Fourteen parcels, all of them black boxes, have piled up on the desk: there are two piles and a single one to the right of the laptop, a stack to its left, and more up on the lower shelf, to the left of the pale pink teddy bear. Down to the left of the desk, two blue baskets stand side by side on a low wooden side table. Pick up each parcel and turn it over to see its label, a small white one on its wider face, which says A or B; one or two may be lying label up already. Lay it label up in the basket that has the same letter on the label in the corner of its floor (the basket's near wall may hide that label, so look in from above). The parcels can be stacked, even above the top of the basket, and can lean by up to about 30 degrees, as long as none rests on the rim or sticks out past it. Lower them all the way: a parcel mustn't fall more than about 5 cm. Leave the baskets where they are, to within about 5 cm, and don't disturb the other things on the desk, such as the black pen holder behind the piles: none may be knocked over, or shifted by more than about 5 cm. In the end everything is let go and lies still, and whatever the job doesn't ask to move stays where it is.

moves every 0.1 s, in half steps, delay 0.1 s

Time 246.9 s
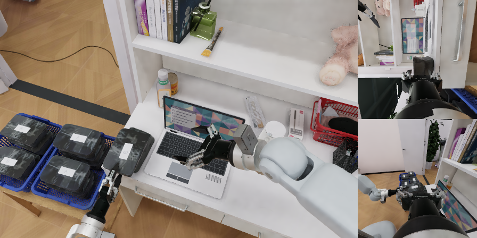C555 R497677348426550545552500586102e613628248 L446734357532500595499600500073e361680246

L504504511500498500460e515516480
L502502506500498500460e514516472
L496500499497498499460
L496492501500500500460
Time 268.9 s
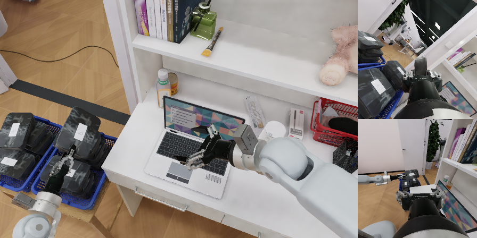C555 R497677348426550545552500586102e613628248 L403719370513507599564423497046e380687209

L433508527492490482490
L432506525494492483490
L432508525495494485490
L432510525494496487490
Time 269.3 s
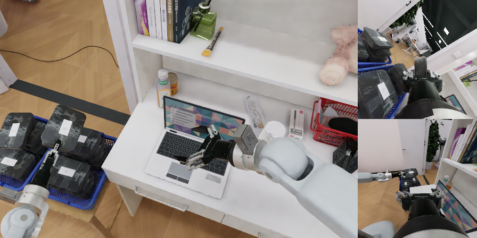C555 R497677348426550545552500586102e613628248 L389721375508511599552415506046e380688212

L432508525494496487490
L430508525493494485490
L430510525493494485490
L430508525496494487490
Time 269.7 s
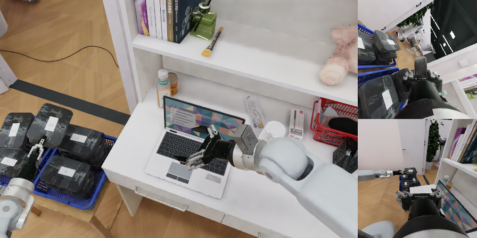C555 R497677348426550545552500586102e613628248 L375723380506515599542410512046e378689217

L430510523496494487490
L432510523494494487490
L430510523494494487490
L430508525493494485490
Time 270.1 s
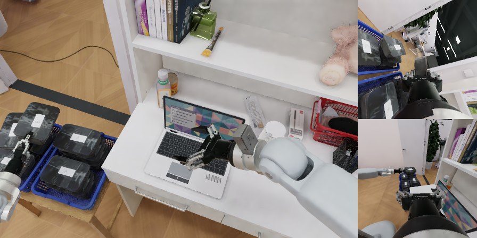C555 R497677348426550545552500586102e613628248 L360725386503519598530406517046e376690225

L428510524493494485490
L428508524496494487490
L428510524493494485490
L430510523493494485490
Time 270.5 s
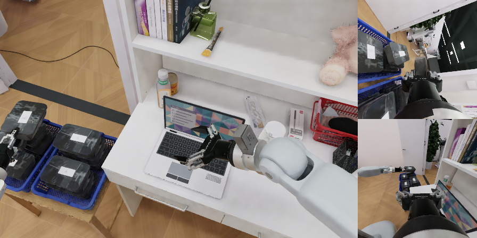C555 R497677348426550545552500586102e613628248 L347727390502523597520405522046e373690232

L430506523493492485490
L429512522493492485490e468478544
L432510523495494485490e464472544
L442520517494496487490
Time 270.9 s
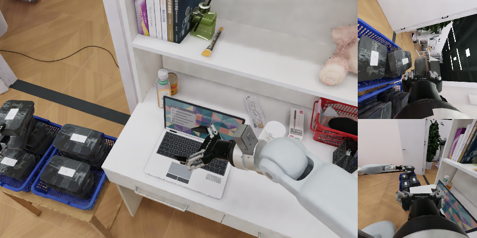C555 R497677348426550545552500586102e613628248 L333728395499527596508404527046e369688240

L454530513494496487490
L471538508495496491490
L484538503496498495490
L498530501e487486511
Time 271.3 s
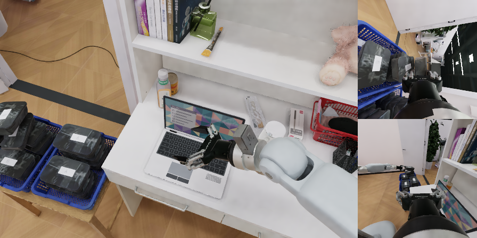C555 R497677348426550545552500586102e613628248 L325734397499531595500405531046e367686248

L498520501e483484506
L500510500499500503530
L500508500498500501530
L501504504489500499526
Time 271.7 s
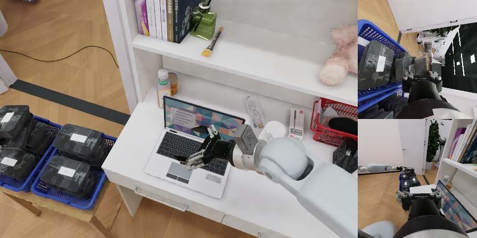C555 R497677348426550545552500586102e613628248 L324737397498531595499405531058e365684249

L501508504480500498509e476476504
L503500509475502500500e468466513
L505508509467504503500
L506502504473502501500
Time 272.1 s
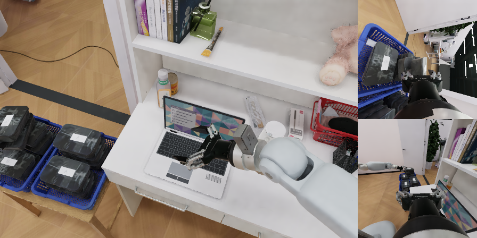C555 R497677348426550545552500586102e613628248 L324741397498547588498412547075e361680250

L504492499479502501500
L504478475487502500500
L501460460
L503444453
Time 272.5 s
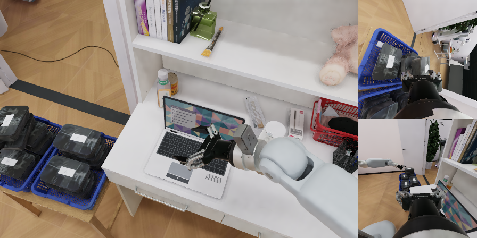C555 R497677348426550545552500586102e613628248 L324738394499559581498419559075e358676249

L508430453503502501500
L508406466513502502526
L508394474522502501526
L507388477528500501518
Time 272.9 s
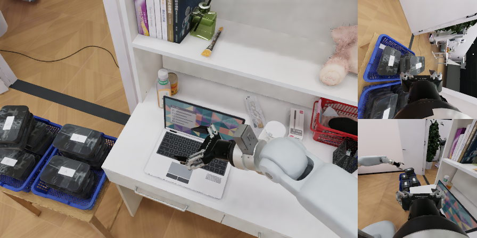C555 R497677348426550545552500586102e613628248 L324723385499554584499416554090e357674236

L506384479532502500505
L507404483530502501500
L504420486523500501500
L507456489513502500500e498488475
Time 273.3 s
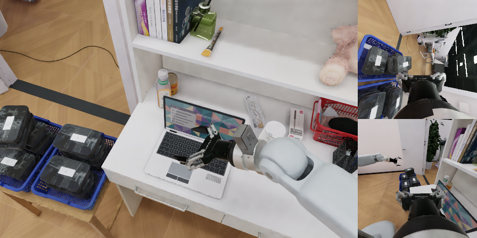C555 R497677348426550545552500586102e613628248 L324702381498536593499407536101e360675226

L505474496506502500500e489482487
L502494499
L503496501
hold
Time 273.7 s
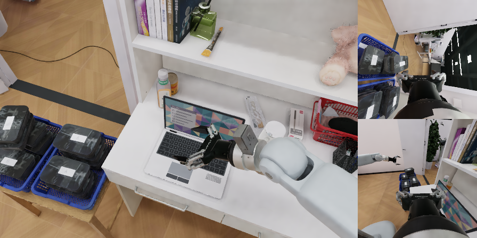C555 R497677348426550545552500586102e613628248 L324698380499532595499405532101e360674223

hold
hold
hold
hold
